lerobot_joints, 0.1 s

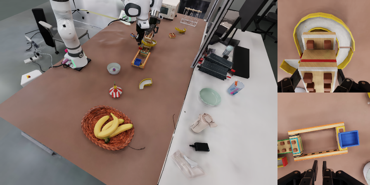R joints 47 7 -14 -121 4 127 34, 460 -214 202, 0 -1 -100, -4 -100 1, 14. L joints -65 22 20 -117 -60 150 -92, 460 38 147, 5 -50 -87, 99 11 0, 75. Camera 851 -1151 851, -20 55 -81, 90 43 7
{"right_j1.pos": 46.7, "right_j2.pos": 7.2, "right_j3.pos": -14.3, "right_j4.pos": -121.1, "right_j5.pos": 3.6, "right_j6.pos": 127.4, "right_j7.pos": 33.5, "right_grip.pos": 15, "left_j1.pos": -65.0, "left_j2.pos": 22.3, "left_j3.pos": 19.9, "left_j4.pos": -117.4, "left_j5.pos": -59.8, "left_j6.pos": 150.3, "left_j7.pos": -92.1, "left_grip.pos": 85}

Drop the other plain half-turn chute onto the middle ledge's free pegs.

{"right_j1.pos": 46.7, "right_j2.pos": 7.2, "right_j3.pos": -14.3, "right_j4.pos": -121.1, "right_j5.pos": 3.6, "right_j6.pos": 127.4, "right_j7.pos": 33.5, "right_grip.pos": 15, "left_j1.pos": -66.3, "left_j2.pos": 15.7, "left_j3.pos": 22.9, "left_j4.pos": -120.9, "left_j5.pos": -53.9, "left_j6.pos": 148.3, "left_j7.pos": -96.0, "left_grip.pos": 84}
